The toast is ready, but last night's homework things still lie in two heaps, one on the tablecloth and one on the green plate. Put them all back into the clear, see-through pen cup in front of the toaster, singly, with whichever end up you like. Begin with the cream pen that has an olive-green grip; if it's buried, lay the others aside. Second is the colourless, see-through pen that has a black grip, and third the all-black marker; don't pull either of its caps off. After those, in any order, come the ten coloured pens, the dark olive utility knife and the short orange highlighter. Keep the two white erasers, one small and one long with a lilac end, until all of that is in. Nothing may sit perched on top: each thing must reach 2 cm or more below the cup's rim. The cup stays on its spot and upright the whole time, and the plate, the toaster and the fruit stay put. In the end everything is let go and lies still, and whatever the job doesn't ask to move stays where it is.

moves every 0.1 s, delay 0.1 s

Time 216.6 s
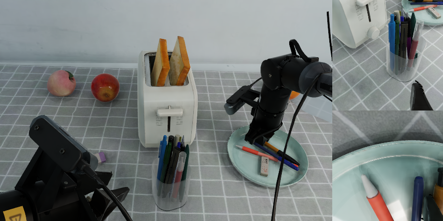C544 R564629362511599509570486570010 L487583301553556563576502435028

R493440494508501503500
R484430486517501506500
R476431476522501508500
R469434471525501510500
R467435472527500512500
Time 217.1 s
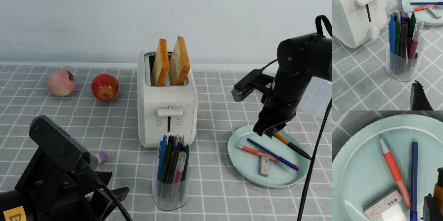C544 R561611354508598519572481567010 L487583301553556563576502435028

R468436474527499513500
R468437475527499514500
R467440477526498515500
R465443477525497516500
R463448480524495517500
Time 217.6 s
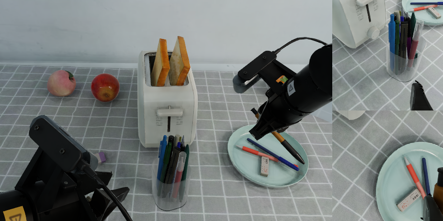C544 R549591341492587548576474560010 L487583301553556563576502435028

R461450481523494518500
R460454484522494519500
R459457486520493519500
R470466491516495515500
R468468493515494516500
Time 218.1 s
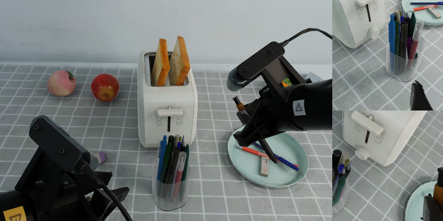C544 R535578333471570566577476559010 L487583301553556563576502435028

R463469492515492518500
R455469492515490521500
R452470493516489522500
R451471495516490522500
R450475495515491522500
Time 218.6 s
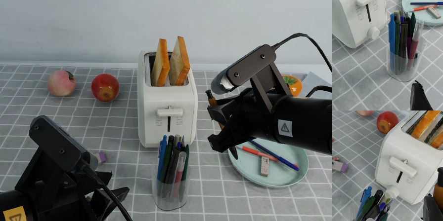C544 R521573330450551571575484564010 L487583301553556563576502435028

R460480497512495517500
R466481498511497516500
R470482499509498515500
R470482498509496514500
R474482498508496512500
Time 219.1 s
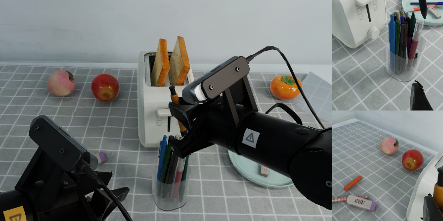C544 R505570329437531571573493568010 L487583301553556563576502435028

R479483498507497511500
R482483498506497509500
R484484498506497508500
R486484498505497508500
R486482498506497508500
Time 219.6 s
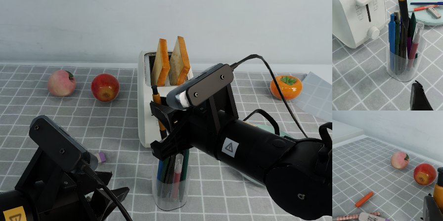C544 R499570328432522570571497570010 L487583301553556563576502435028

R487482497506497508500
R486482497506497508500
R489483498505498506500
R492483498504498505500
R495483498504499504500
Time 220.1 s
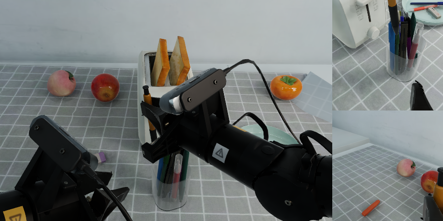C544 R495570328430517569570499572010 L487583301553556563576502435028

R495482499504499504500
R495482499504499504500
R496482499504499504500
R496484499503499504500
R497487499502499503500
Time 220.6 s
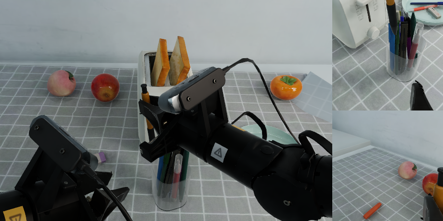C544 R494569328429515569569499572010 L487583301553556563576502435028

R499491499
R500494499
R501496499
R501497500
hold
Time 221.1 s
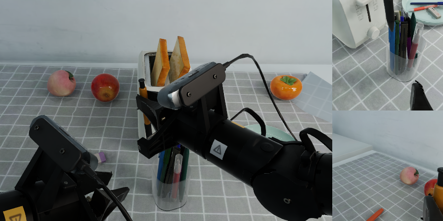C544 R494566328428513568569499573010 L487583301553556563576502435028

hold
hold
R508504498499505500500
R515509495497510501500
R517523493496510500500
R516536494496508500500
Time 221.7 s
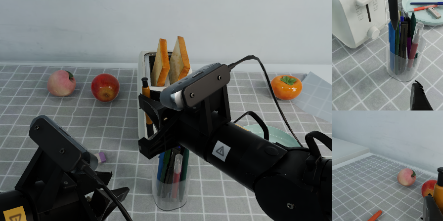C544 R496566327431512572572501569010 L487583301553556563576502435028

R511544494498504499500
R506550495
R504554495498500498500
R503552493498499498500
R502538494
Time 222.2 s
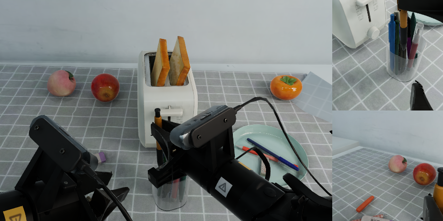C544 R499580325435512575576502565010 L487583301553556563576502435028

R502534494
R502533495
R503534495498500497500
R503531495498500497500
R503527495498500497500
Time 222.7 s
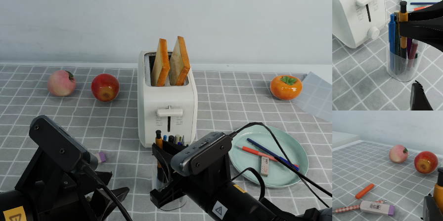C544 R500590324435512575576503566010 L487583301553556563576502435028

R503524495498500498500
R503523495498499498500
R503522495498499498500
R503522496498500497500
R504521496498500497500
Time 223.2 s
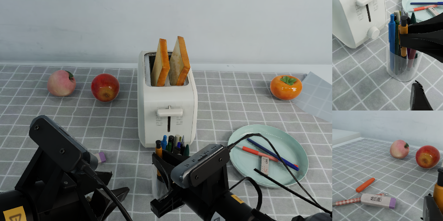C544 R500595323434511574575503566010 L487583301553556563576502435028

R504521496498500497500
R504518496498500497500
R503515497498500497500
R503513497498500497500
R503512497498500497500
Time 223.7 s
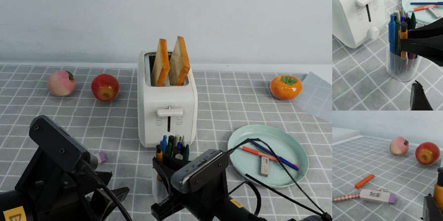C544 R500597323434512575575503566010 L487583301553556563576502435028

R503513497498500497500
R503513497498500497500
R503510497
R502506498
R501503499
hold
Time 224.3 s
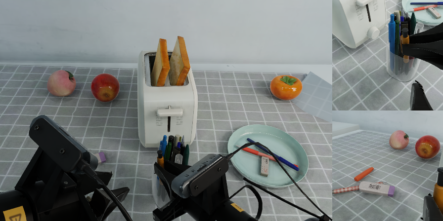C544 R501600322434514574575502566010 L487583301553556563576502435028

hold
hold
hold
R500499500500500501516
R500499500500500501516
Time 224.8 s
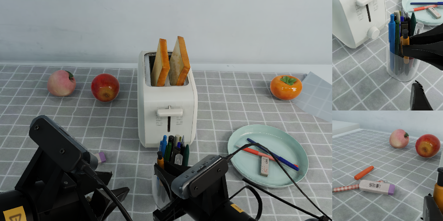C544 R501601322434515574575502566013 L487583301553556563576502435028

R500499500500500500509
hold
hold
hold
hold
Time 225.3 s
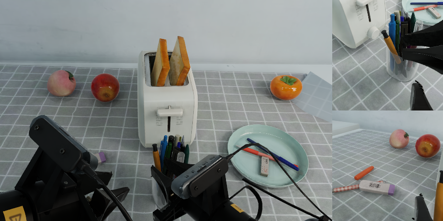C544 R501601322434515574575502566025 L487583301553556563576502435028

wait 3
R506490495499500499500
R511480489497500497500
R520473486494501492500
R528471486492502487500
R534486495490504482500
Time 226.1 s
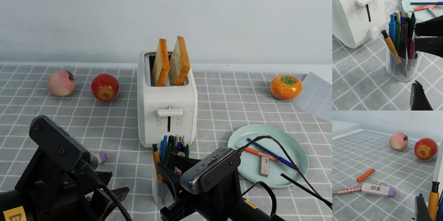C544 R505593319435519574575501566025 L487583301553556563576502435028

R536499503489504479500
R538509510488503478500
R537509514487501479500
R536506517487500480500
R536505518487500481500
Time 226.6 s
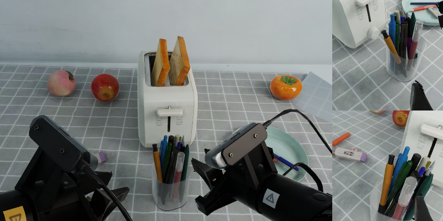C544 R520593321447546571577491563025 L487583301553556563576502435028

R536506519487501481500
R537506519487503480500
R536506520488505480500
R537508521488508479500
R539512524486508480500
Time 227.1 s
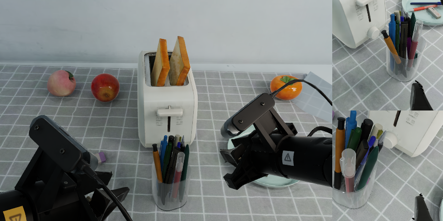C544 R533595328464569562575482563025 L487583301553556563576502435028

R540513525484507483500
R530510518487504488500
R527511518486503491500
R529512522485503491500
R527510521486502492500
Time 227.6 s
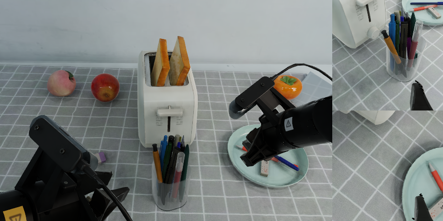C544 R546600337484585551576478561025 L487583301553556563576502435028

R527512521485502492500
R528513523484501493500
R527513523485501493500
R527512522484501495500
R525511520485501496500
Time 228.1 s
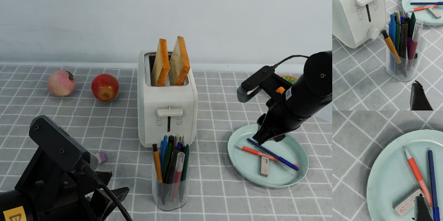C544 R557605347494594534575482563025 L487583301553556563576502435028

R523510517486501496500
R520509514488500497500
R514506508491500498500
R512504506493500499500
R511503506493500499500
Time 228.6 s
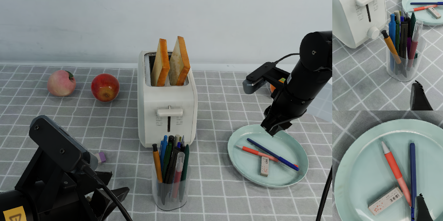C544 R564609354499598520575488565025 L487583301553556563576502435028

R510503506493500499500
R510503505494500499500
R509503504494501500500
R509502504495501500500
R509502503494501500500
